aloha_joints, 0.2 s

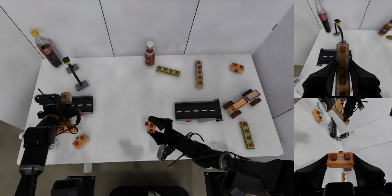R joints 54 78 -21 2 -42 -72, 215 -8 154, 57 80 -18, 42 -9 91, 63. L joints 4 55 -44 3 33 -4, 296 328 187, 74 6 -67, 7 -100 -1, 31. Camera 2 13 852, 43 -1 -90, -2 -100 0
[0.067, 0.962, -0.766, 0.056, 0.585, -0.077, 0.31, 0.946, 1.356, -0.372, 0.040, -0.732, -1.249, 0.63]

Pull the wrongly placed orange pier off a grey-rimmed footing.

[0.070, 0.979, -0.766, 0.065, 0.574, -0.087, 0.20, 0.977, 1.323, -0.446, 0.093, -0.572, -1.086, 0.52]
